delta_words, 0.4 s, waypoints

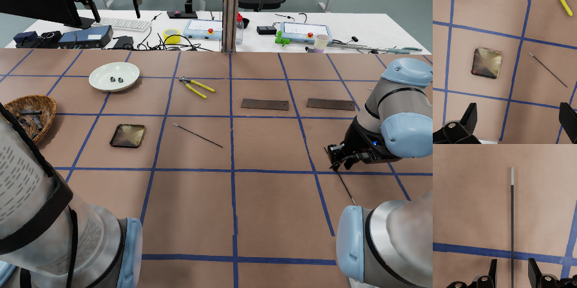R 368 561 401, 0 100 1, -99 0 -11, 37. L -223 229 576, 4 100 -1, 98 -4 17, 88. Camera 591, 1 76 65, 100 -1 0

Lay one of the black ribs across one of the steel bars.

R down 17 near 2 tipaway 0 close 2 L open 1
